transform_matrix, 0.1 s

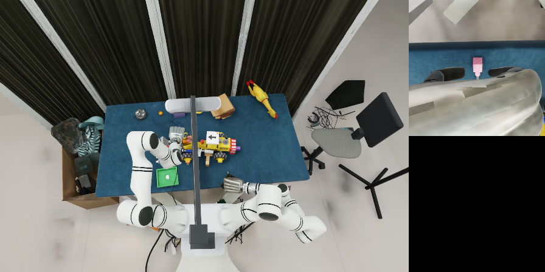R 216 -156 41, 39 0 -92, 0 100 0, 35, tips -7 88 126, -20 119 149, -18 82 83, -33 77 73, -53 77 67. L 441 102 130, -6 -19 -98, 100 1 -6, 22, tips -5 94 135, 14 114 158, 19 77 104, 39 77 99, 54 76 80. Camera -154 7 1356, 45 -3 -89, -6 -100 0
right matrix: -0.922 0.004 0.388 0.216 0.003 1.000 -0.003 -0.156 -0.388 -0.002 -0.922 0.041; gripper: 0.035; thumb: -0.007 0.088 0.126; index: -0.020 0.119 0.149; middle: -0.018 0.082 0.083; ring: -0.033 0.077 0.073; little: -0.053 0.077 0.067
left matrix: -0.025 0.998 -0.060 0.441 0.983 0.013 -0.186 0.102 -0.184 -0.064 -0.981 0.130; gripper: 0.022; thumb: -0.005 0.094 0.135; index: 0.014 0.114 0.158; middle: 0.019 0.077 0.104; ring: 0.039 0.077 0.099; little: 0.054 0.076 0.080

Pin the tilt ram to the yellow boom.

right matrix: -0.922 0.005 0.388 0.217 0.004 1.000 -0.003 -0.156 -0.388 -0.001 -0.922 0.041; thumb: -0.007 0.089 0.125; index: -0.020 0.118 0.149
left matrix: -0.024 0.998 -0.060 0.441 0.983 0.013 -0.186 0.102 -0.185 -0.063 -0.981 0.129; gripper: 0.026; thumb: -0.005 0.095 0.134; index: 0.014 0.113 0.158
